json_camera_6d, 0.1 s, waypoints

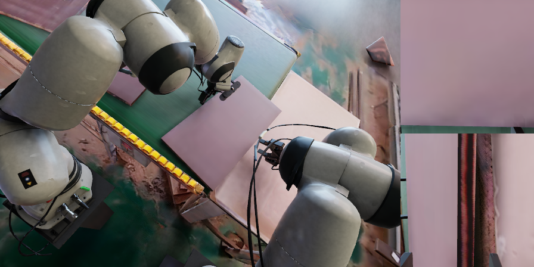R 279 59 944, -77 -41 50, 8 71 70, 67. L 34 -172 1014, -26 43 86, -64 59 -49, 89. Camera 800, 27 -43 -86
{"right": {"position": [0.279, 0.059, 0.944], "rotation": [0.639, -0.577, 0.509, 0.077, 0.706, 0.704], "gripper": 0.067}, "left": {"position": [0.034, -0.172, 1.014], "rotation": [0.724, 0.679, -0.122, -0.639, 0.593, -0.491], "gripper": 0.089}}

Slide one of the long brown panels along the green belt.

{"right": {"position": [0.245, 0.051, 0.960], "rotation": [0.648, -0.577, 0.496, 0.097, 0.709, 0.698], "gripper": 0.068}, "left": {"position": [0.013, -0.208, 0.982], "rotation": [0.708, 0.695, -0.122, -0.651, 0.576, -0.495], "gripper": 0.089}}
